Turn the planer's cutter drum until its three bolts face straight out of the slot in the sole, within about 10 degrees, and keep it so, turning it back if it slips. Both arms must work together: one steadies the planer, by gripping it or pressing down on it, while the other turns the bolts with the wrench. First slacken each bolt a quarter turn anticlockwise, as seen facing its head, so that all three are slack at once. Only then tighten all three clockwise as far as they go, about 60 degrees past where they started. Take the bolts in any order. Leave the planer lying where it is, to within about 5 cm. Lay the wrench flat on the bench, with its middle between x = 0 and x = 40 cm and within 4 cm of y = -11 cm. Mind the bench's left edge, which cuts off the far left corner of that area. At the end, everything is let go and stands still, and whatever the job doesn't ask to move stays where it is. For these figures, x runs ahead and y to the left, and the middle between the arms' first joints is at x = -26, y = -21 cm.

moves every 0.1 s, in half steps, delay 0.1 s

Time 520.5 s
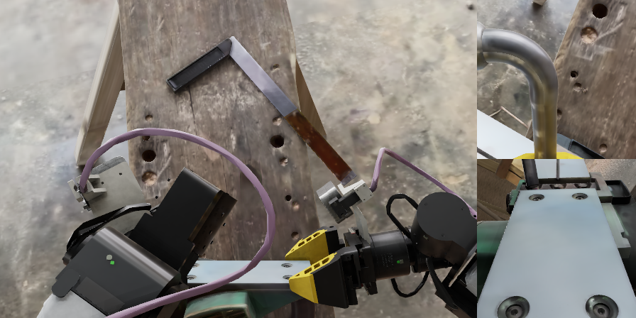C570 R517683278402512482501586551075 L470669286473586542585502552008

L496512483496502499492
L496518472490504500492
L495524464483506502492
L510524469485506494493
L525524473487506486493
L542522481489506479493
L551522484492508475493
L549522483491508477493
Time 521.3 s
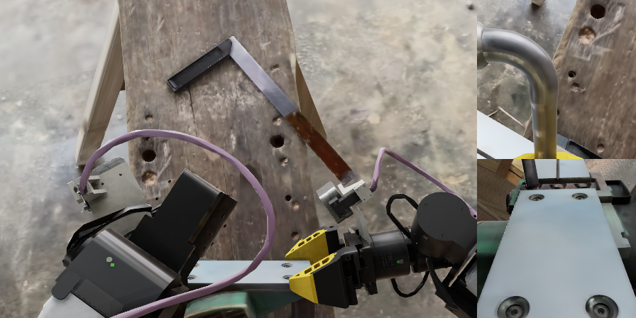C570 R517683278402512482501586551075 L471669286473586543585500552008

L553522486488516483493
L558524490486524488493
L556526489480536497493
L553526486476544504493
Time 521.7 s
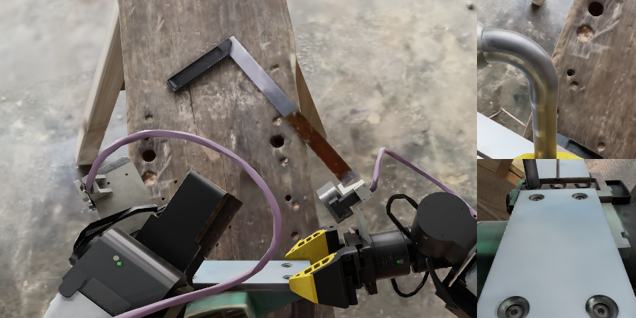C570 R517683278402512482501586551075 L472670286473586543587503549008

L545526484472548512493
L538526480471548518493
L526518486477540517492
L515510491486532517493
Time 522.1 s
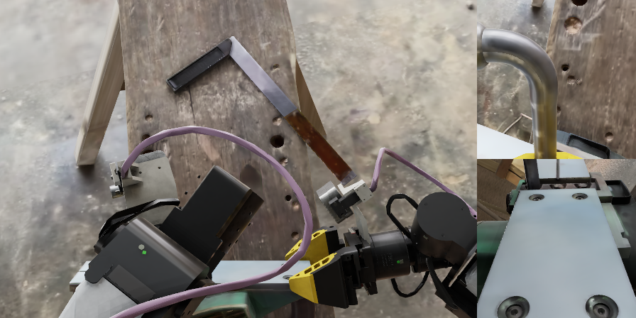C570 R517683278402512482501586551075 L475670287471586542593516532008

L508508492489520510493
L507508489490514506493
L505508489491510502493
L503508488491508502493
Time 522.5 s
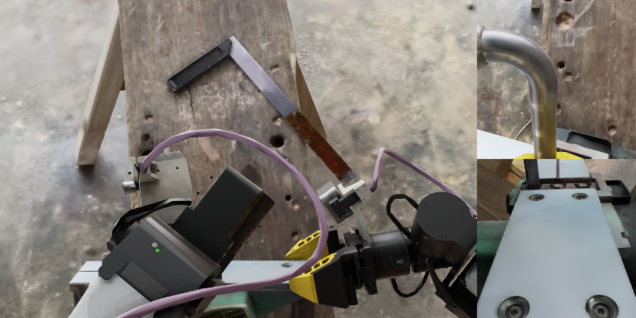C570 R517683278402512482501586551075 L477671287471586542595520524008

L503508488491508502493
L503508488491508502493
L502508490494506501493
L502506492494504501493
